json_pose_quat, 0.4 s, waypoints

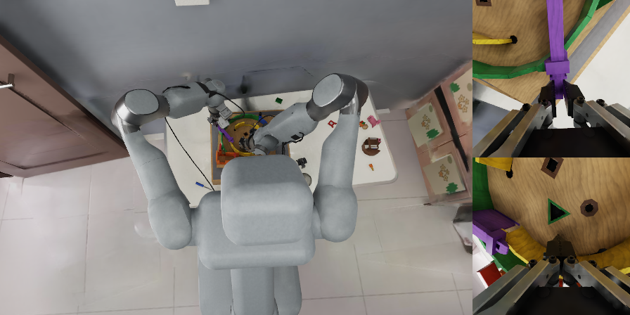R 391 8 107, 18 31 -93, -46 -81 -36, 0. L 508 118 141, 4 3 -100, -59 81 1, 10. Camera -43 50 1316, 31 -1 -95, -5 -100 0
{"right": {"position": [0.391, 0.008, 0.107], "rotation": [0.177, -0.951, 0.250, -0.050], "gripper": 0.000}, "left": {"position": [0.508, 0.118, 0.141], "rotation": [0.022, -0.312, 0.950, 0.011], "gripper": 0.010}}

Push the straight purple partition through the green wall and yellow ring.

{"right": {"position": [0.390, 0.008, 0.104], "rotation": [0.176, -0.951, 0.250, -0.049]}, "left": {"position": [0.504, 0.113, 0.141], "rotation": [0.023, -0.312, 0.950, 0.010], "gripper": 0.000}}
